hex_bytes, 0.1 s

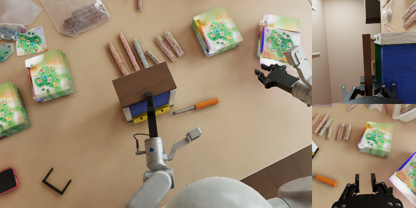R 347 932 389, -53 56 64, 76 0 64, 23. L -21 922 295, -11 -1 99, -1 100 0, 14. Camera 1126, 0 96 28, 100 0 0

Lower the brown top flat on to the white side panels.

800800800800800800ACA8008278007F7805801FFF
